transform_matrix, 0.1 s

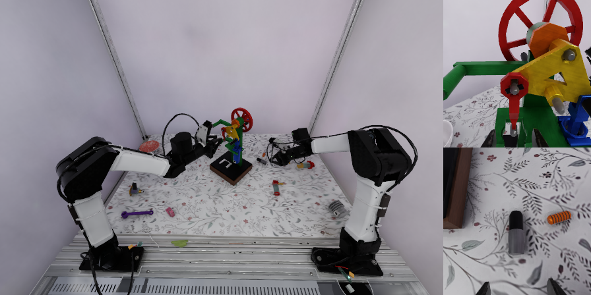R 453 -256 68, 46 52 -72, 73 -68 -2, 46. L 399 38 242, 72 -69 -4, -69 -72 0, 29. Camera -176 4 666, 77 2 -64, 1 -100 -2
right matrix: 0.499 0.732 0.465 0.453 0.514 -0.681 0.521 -0.256 0.698 -0.021 -0.716 0.068; gripper: 0.046
left matrix: 0.025 -0.691 0.722 0.399 -0.028 -0.723 -0.691 0.038 0.999 -0.004 -0.037 0.242; gripper: 0.029

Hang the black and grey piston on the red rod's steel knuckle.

right matrix: 0.514 0.735 0.442 0.450 0.507 -0.676 0.535 -0.257 0.692 -0.050 -0.720 0.068; gripper: 0.047
left gripper: 0.030
